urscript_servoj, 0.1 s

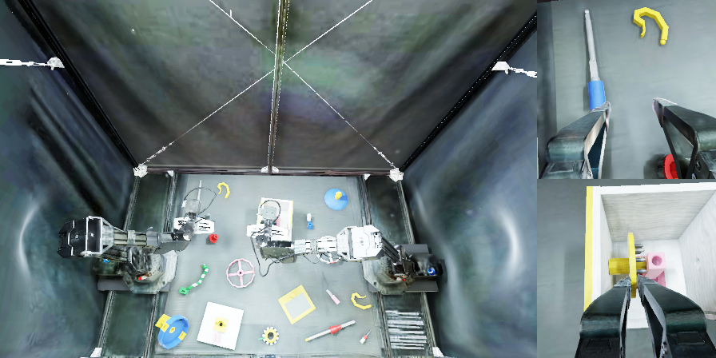R joints -2 34 -11 -47 77 110, 166 8 94, 72 -7 -69, -10 -100 0, 4. L joints 14 -16 64 -111 -46 56, 193 277 80, 71 -13 -70, -12 -99 6, 41. Camera -230 48 1236, 46 -3 -89, 0 -100 3
servoj([-0.0354, 0.5943, -0.1924, -0.8210, 1.3364, 1.9222]) # right
rq_move(237) # right
servoj([0.2385, -0.2838, 1.1099, -1.9437, -0.7959, 0.9814]) # left
rq_move(85) # left

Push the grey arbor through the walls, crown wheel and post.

rq_move(255) # right
servoj([0.2519, -0.2837, 1.1341, -1.9830, -0.8076, 0.9834]) # left
rq_move(84) # left
